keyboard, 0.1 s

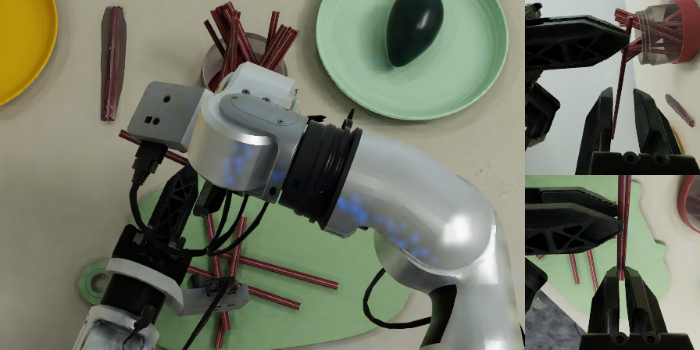R -31 726 271, -8 100 5, 37 -2 93, 5. L -78 729 277, 36 2 93, -21 97 7, 18. Camera 833, -2 93 36, 100 2 0

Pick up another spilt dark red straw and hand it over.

R> a3 s9 x5
